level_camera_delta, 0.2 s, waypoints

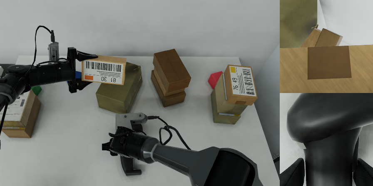R -27 750 275, -1 96 27, 100 -1 8, 53. L -139 583 482, 81 35 47, 9 -86 49, 76. Camera 779, 2 83 55, 100 -3 0

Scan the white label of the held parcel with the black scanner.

R497479500500500502459 L500500500500500500459
